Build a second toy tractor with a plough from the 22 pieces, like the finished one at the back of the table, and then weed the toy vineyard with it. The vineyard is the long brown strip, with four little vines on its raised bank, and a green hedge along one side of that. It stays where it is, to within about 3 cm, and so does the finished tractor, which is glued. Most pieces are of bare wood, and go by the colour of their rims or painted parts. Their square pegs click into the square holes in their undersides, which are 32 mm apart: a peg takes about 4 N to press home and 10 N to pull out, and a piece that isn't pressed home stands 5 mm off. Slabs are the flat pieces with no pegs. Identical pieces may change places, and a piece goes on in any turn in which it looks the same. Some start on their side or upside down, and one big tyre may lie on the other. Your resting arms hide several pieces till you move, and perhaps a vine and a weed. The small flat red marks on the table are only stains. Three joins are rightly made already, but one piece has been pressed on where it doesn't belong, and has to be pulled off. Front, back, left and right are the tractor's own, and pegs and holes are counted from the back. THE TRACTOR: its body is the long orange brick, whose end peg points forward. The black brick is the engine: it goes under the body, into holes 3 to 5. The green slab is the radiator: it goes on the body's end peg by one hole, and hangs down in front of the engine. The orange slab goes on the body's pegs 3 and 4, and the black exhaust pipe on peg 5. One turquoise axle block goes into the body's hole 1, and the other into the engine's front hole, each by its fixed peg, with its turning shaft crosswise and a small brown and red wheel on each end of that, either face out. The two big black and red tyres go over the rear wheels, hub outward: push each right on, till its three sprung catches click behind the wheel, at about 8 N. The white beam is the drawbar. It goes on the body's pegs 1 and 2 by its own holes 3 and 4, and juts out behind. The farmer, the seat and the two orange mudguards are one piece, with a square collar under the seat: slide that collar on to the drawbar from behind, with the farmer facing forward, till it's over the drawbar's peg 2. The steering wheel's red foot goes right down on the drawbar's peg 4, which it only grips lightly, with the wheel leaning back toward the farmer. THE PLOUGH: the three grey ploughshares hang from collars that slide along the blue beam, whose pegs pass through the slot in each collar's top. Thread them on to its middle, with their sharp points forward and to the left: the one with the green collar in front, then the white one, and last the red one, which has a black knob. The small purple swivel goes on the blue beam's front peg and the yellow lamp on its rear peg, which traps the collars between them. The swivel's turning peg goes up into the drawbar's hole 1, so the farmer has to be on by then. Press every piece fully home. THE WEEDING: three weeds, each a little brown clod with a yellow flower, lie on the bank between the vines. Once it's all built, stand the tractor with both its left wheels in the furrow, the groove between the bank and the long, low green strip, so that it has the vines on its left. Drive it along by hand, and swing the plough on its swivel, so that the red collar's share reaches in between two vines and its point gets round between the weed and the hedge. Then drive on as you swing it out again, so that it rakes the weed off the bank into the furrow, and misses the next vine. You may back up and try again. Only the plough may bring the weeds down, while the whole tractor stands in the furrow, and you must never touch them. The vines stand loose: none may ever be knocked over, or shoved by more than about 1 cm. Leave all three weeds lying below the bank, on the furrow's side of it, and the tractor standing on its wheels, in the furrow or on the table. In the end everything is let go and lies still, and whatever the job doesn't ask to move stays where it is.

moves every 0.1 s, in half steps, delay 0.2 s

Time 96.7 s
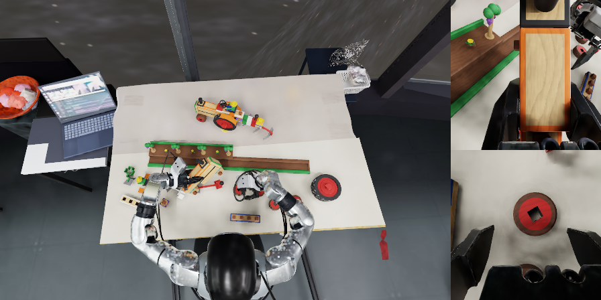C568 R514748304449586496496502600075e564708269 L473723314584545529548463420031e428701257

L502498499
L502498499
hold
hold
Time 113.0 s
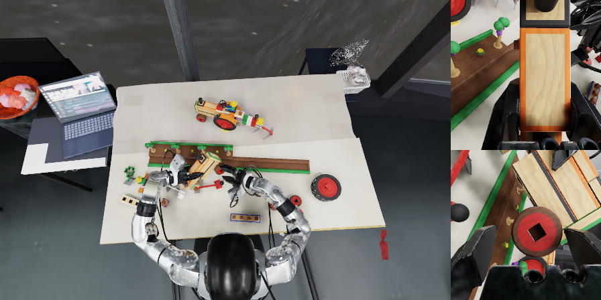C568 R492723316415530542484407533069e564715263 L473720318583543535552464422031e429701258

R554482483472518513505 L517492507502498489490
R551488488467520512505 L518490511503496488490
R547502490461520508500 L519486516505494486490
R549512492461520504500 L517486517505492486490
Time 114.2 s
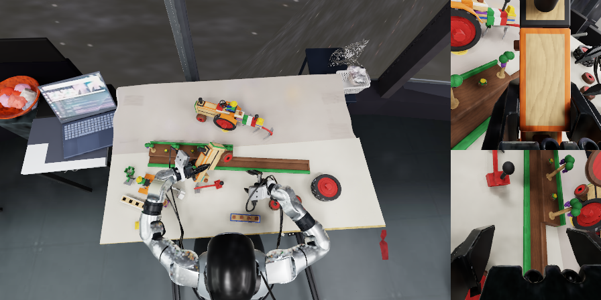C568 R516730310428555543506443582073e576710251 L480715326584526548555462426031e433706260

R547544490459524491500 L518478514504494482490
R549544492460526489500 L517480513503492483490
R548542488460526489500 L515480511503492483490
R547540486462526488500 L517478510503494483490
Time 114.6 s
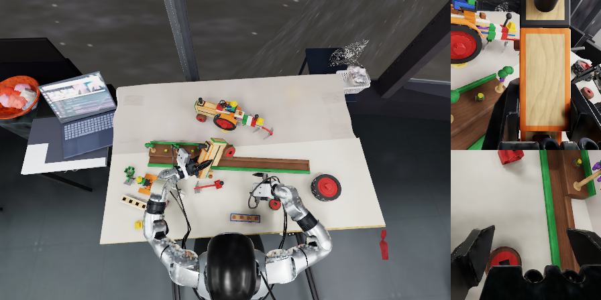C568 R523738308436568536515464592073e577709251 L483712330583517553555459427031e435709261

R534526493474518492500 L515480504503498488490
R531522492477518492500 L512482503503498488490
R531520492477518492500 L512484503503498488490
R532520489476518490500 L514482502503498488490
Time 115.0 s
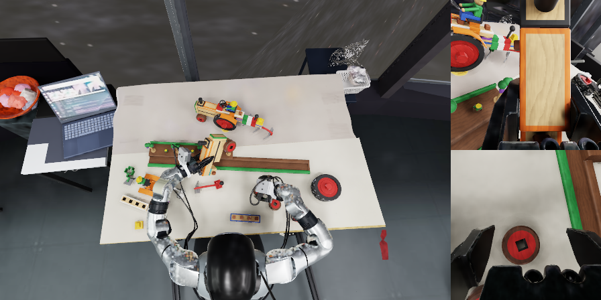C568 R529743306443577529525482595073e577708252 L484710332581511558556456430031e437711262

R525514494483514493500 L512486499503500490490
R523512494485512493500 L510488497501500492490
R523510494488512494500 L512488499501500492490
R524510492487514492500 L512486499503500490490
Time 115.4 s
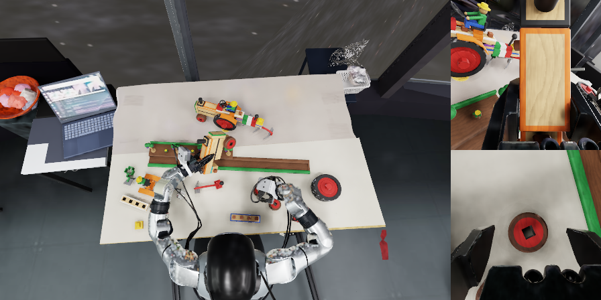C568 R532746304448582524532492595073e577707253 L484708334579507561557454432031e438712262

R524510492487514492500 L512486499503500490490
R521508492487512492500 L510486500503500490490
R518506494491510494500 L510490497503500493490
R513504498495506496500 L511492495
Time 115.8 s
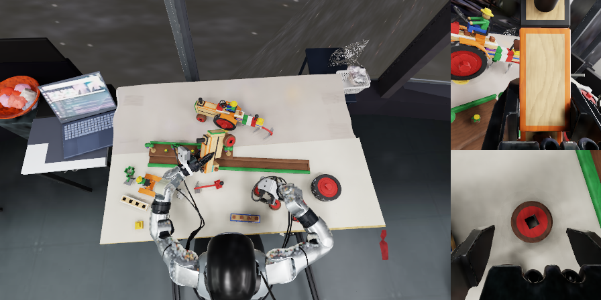C568 R535747303451585521538498593073e577706253 L484707335577504564558452434031e438713262

R510502500 L511494492
R508500501 L511492492502506496490
R510500503 L511494492502506496490
R510500503 L511494492502506496490
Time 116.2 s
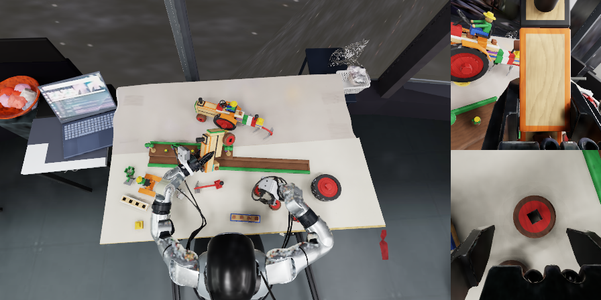C568 R535748302453586520540501592073e577706254 L484707335576503565558451435031e439713262

R507500503 L508496494
R505500504 L506498495
R504500502 L505500496
L503500498
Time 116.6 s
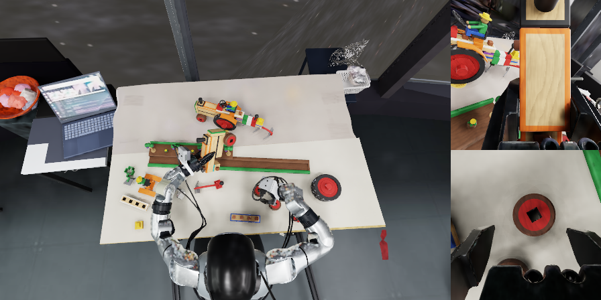C568 R536748302453586520540501592073e578706254 L485706335577501564556451433031e439714262

hold
hold
hold
hold
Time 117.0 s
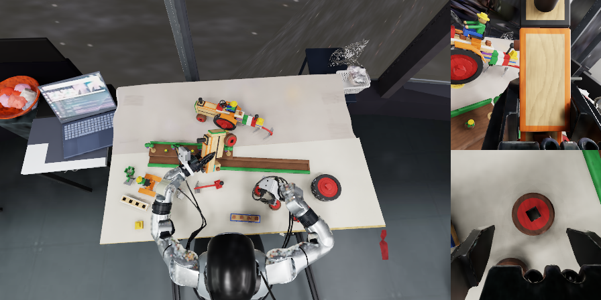C568 R536748302453586520541501591073e577706254 L485706334577501564556451433031e439714262

R494514505
R489526505
R487532507
R489528505
R491518504
R490514503
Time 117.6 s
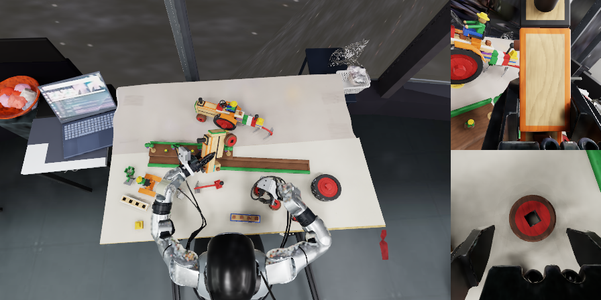C568 R535751303454586520541501591073e576708254 L485706334577501564556451433031e439714262

R491514501
R490516503
R490518503
R490518503499498498500
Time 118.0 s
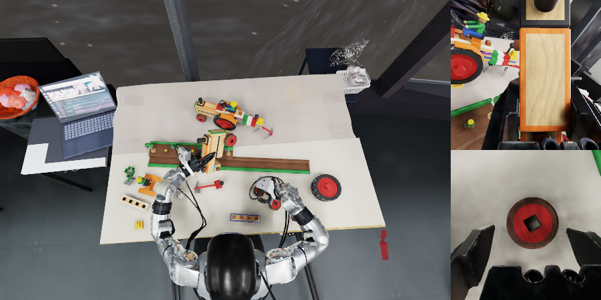C568 R534754304454586520541501591073e575709255 L485706334577501564556451433031e439714262

R491512501
R494506499499498498464
R496504498500498500464
R496502498500498500478
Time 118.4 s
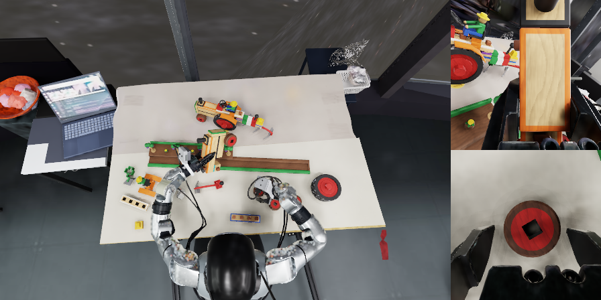C568 R533756304454587520541501591067e574710256 L485706334577501564556451433031e439714262

R494502499500498500487
R496502498500500500487
R497502500500500500487
hold
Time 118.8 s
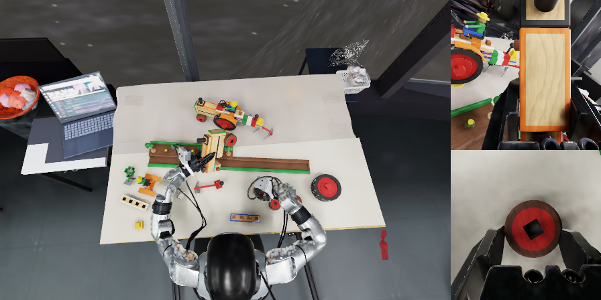C568 R533756304455587519541501591051e574710256 L485706334577501564556451433031e439714262

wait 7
R497482500
R497462500
R485438496510490503490 L501500502
R476424498521484505490 L501498502
R477444499518486504490
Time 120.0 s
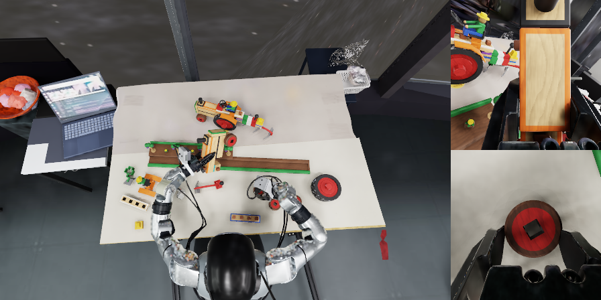C568 R532753304455587520540499591051e574709257 L485706334577501564556451433031e439714262

R474454502522484506490 L500498503
R471454504527482507490 L498498504
R460454507535480511490 L498496504502498499490
R457458509538480515490 L498496504
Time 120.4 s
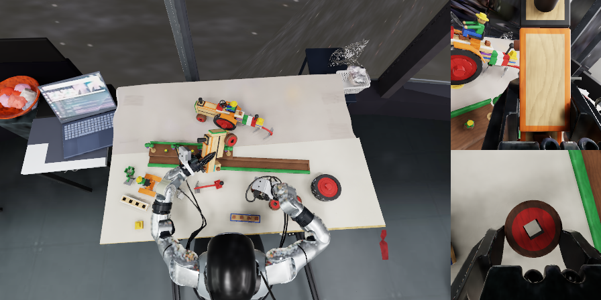C568 R528744304451583526532490594051e576707256 L486705335577501563556451433031e439714262

R456462515539484519490 L500496503
R454462518539486523490 L498496504
R454462518536492529490 L498494504
R457462519535494531490 L498492504
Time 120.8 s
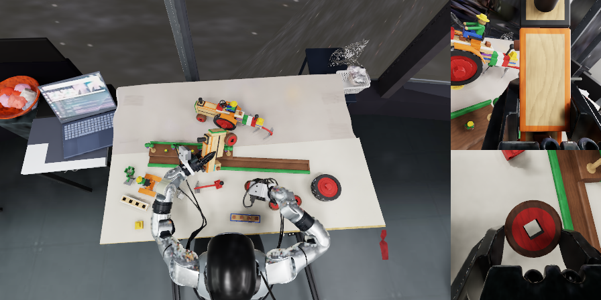C568 R520738306440571536524473593051e576710253 L486705335577500564556451433031e439713262

R462462520532498534490 L498494504502498499490
R468462521529500533490 L498496504
R470462520527504534490 L498494504
R472464520526506536490 L498494504503498498490
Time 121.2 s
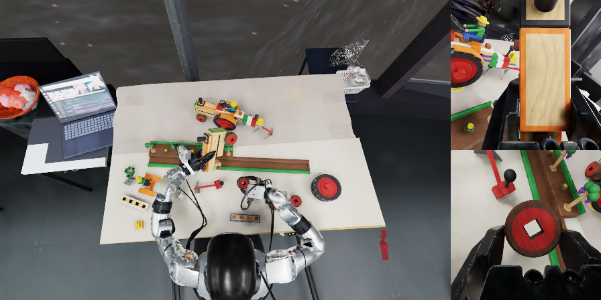C568 R512732308427550546528460587051e573716250 L486705335577500564556451433031e439713263

R474466519523506538490 L498494504
R476468518520506538490 L496492505
R473472514519506536490 L496496505
R474480512515506531490 L496496505
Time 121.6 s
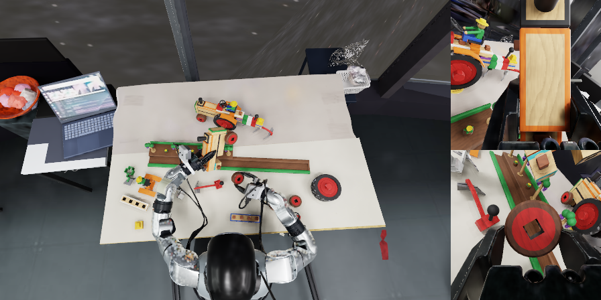C568 R507726312420525555541456580051e568723247 L486704336577499564556452433031e440713263

R474486509512504526490 L498494504
R484494502506500515490 L500496503502498499490
R487502502502498506490 L498496501
R488506504 L497498502
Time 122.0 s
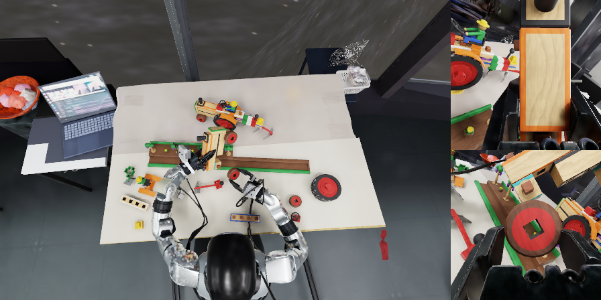C568 R503722315420505560553458574051e563727246 L486704336577499564556451433031e440713263

R485506506 L496498501
R484504505501498502490 L497498502
R482504506
R484504505502496503490
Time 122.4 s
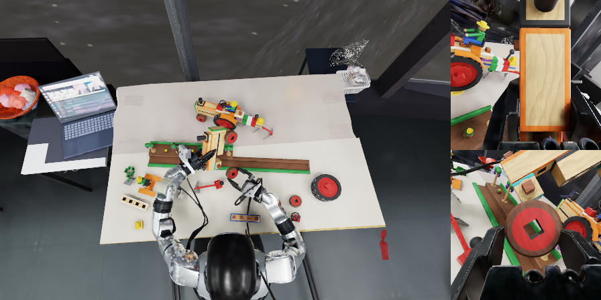C568 R501723317420504560554459574051e561728247 L486703336576498565556451433031e440713263

R488502501
R493500497
R494498495
R493498493
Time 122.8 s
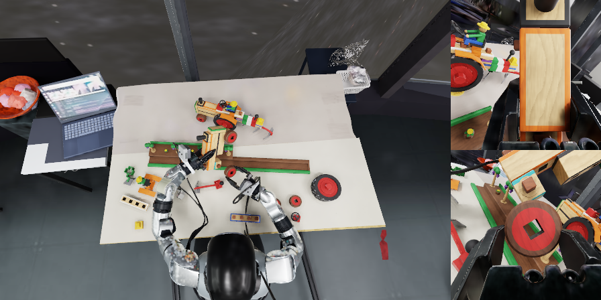C568 R500724318420503560554459573051e560728248 L486703336576498565556452433031e440713263

R491496494
R494496495
R495498496
R496498498
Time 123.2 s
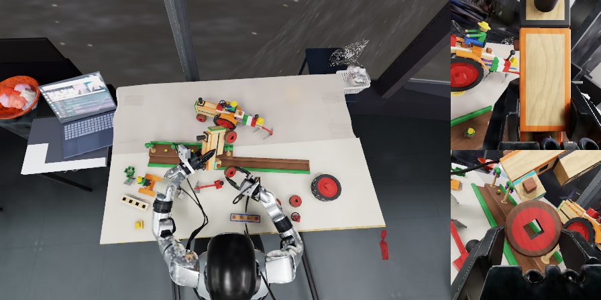C568 R500724318420503560554459574051e560728248 L486703336576498565556452433031e440713263

hold
hold
hold
hold
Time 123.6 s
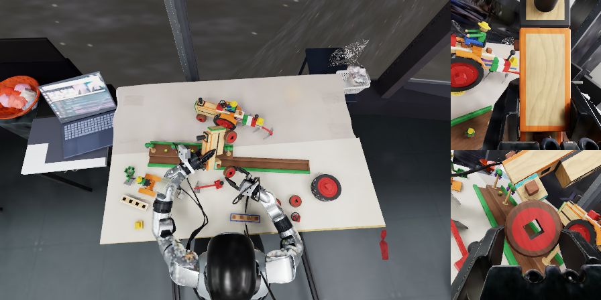C568 R499723318419502559553459574051e559729249 L486703336576498565556452433031e440713263

R492490499506498508490
R482478499515496517490
R477470499519496523490
R478470501522496524490
R479472498522494524490
R479472498522494524490
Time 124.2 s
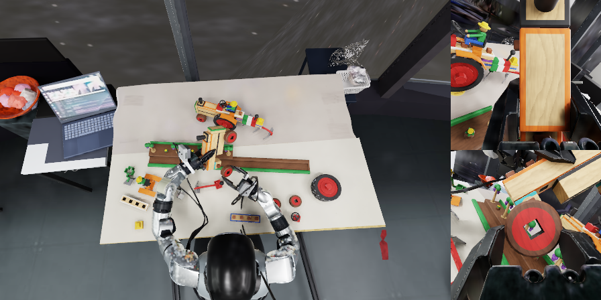C568 R496719317419489557556459572051e556730249 L486703336576498565556452433031e440713263

R484486499513496515490
R491498501506498505490
R495504504
R495502504
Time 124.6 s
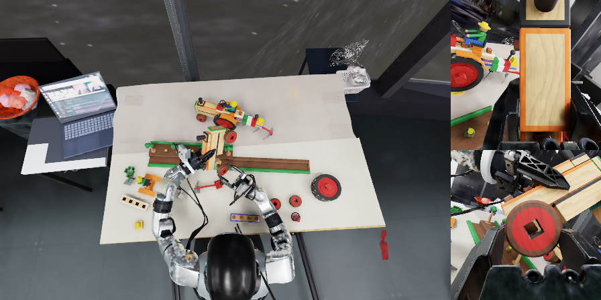C568 R493715317419474553559458569051e551731252 L486703336576498565556452433031e440713263

R496502501
hold
hold
hold
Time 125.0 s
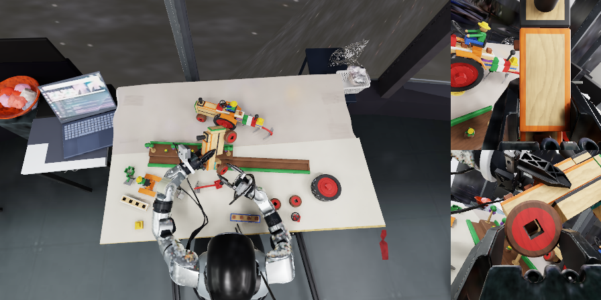C568 R492716318419474553559457569051e550731252 L486703336576498565556452433031e440713263

hold
R497502502
R494504505
R495506506
R495506506
R495502506
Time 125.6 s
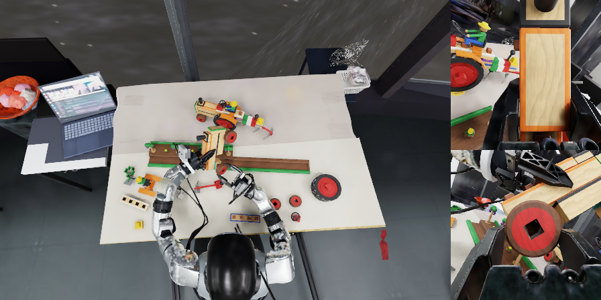C568 R492716318419474552559457569051e550731253 L486703336576498565556452433031e440713263

R495498504
R494494502
R494490502
R496492501495502496490
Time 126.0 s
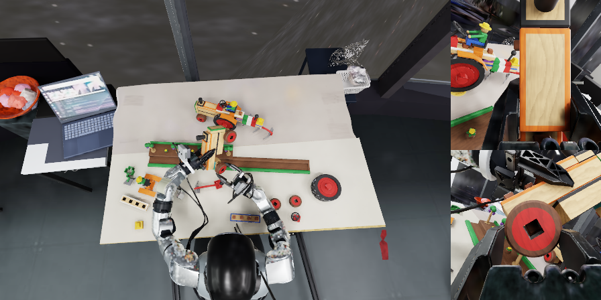C568 R491716319419473552559457569051e549730254 L485703337576498565557452433031e440713263

R497492500493502493490
R497496500486504488490 L503502498
R497498500481506481490 L503504498
R496498501478508479490 L503504498
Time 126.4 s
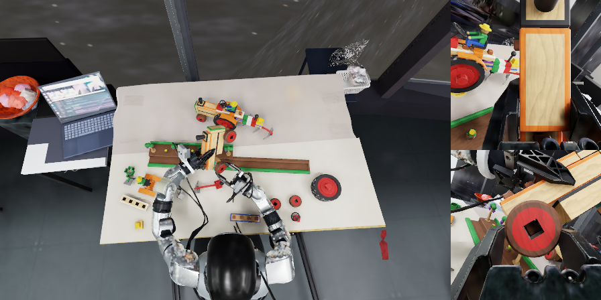C568 R490716320419478554558458570051e550730254 L485703337576498566557452433031e440713263

R496500501476508478490 L503502498
R497502500480506482490
R497504500485502486490
R499502498493500493490
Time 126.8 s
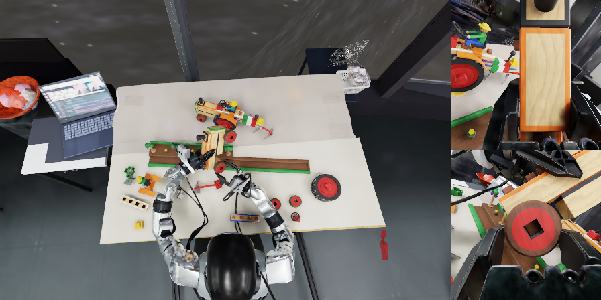C568 R490716320420496560556459572051e553729254 L485703337576498565556452433031e440713263

hold
hold
hold
hold
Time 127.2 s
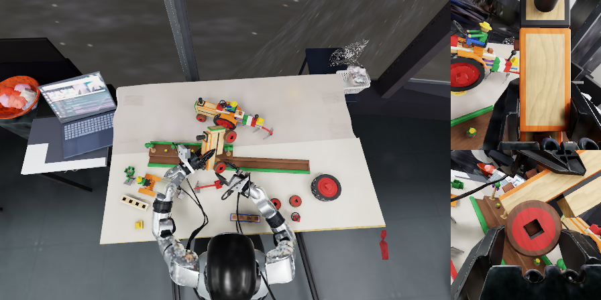C568 R490716321420502560555460573051e553729255 L485703337576498565557452433031e440713263

R497502502
R492504506
R493510507497500500490 L508496494502504496490
R497514507 L515490489503508493490
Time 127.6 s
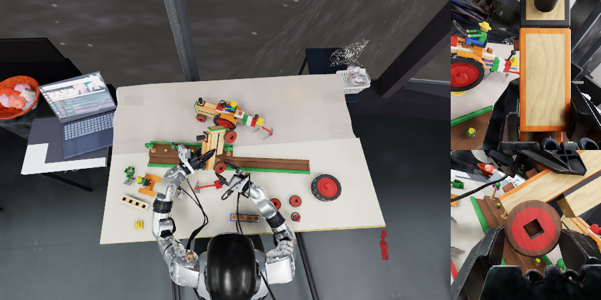C568 R490716321420502560554460574051e553728255 L485703337576498566557452433031e440713263

R502516506495502496490 L521484485504512492490
R502518506493502497490 L524480482504514492490
R502522506492504496490 L528478480504516492490
R502524506492504496490 L531478478503516490490
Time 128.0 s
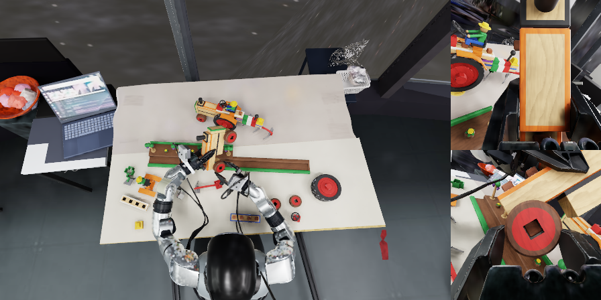C568 R489717321420502560554460574051e553728256 L486703336576498565556451433031e440713263

R502522506492504496490 L529478479503516490490
R502522506492504496490 L529478479504516492490
R505522506492504496490 L526478478504516492490
R505522506492504496490 L526478478504516492490
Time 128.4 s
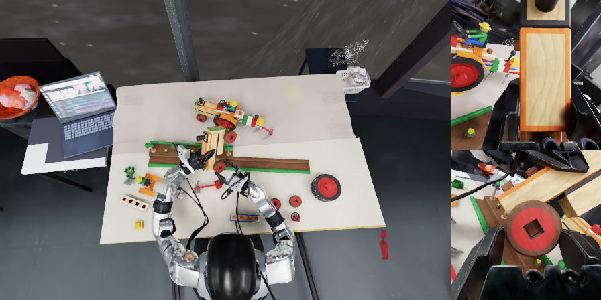C568 R489717321420502560554460574051e553728256 L485703336575498566556451433031e440713263

R504516505495502496490 L519484486504512495490
R501510504496502498490 L513488491502508496490
R500506503 L510492493503506498490
R500504503499500498490 L508494494502504499490
R501502502 L505498496502502499490
R500500500500500500490 L502500499500500500490
R499496498501500502490 L498502504501498502490
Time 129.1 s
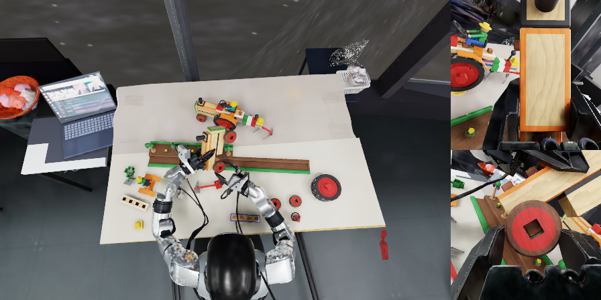C568 R489717321420502560554460574051e553728256 L485703336575498566557451433031e440713263

R499492498 L495504506500498503490
R499492498 L496504505
R499494498 L496504505
R500494500 L496504505
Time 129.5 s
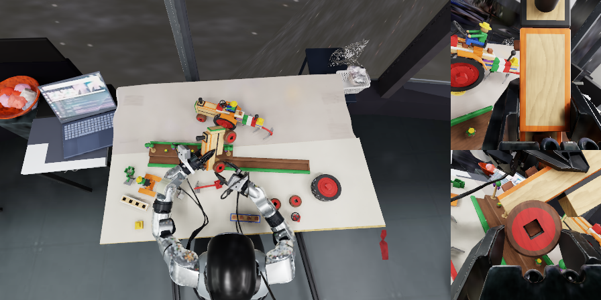C568 R489717321420503560554460574051e553728256 L485703336576498566556451433031e440713263

R500494500 L496504505
R500494500 L496504505
R500494500 L496504505
R500494500 L496504505
R499496498 L495504504
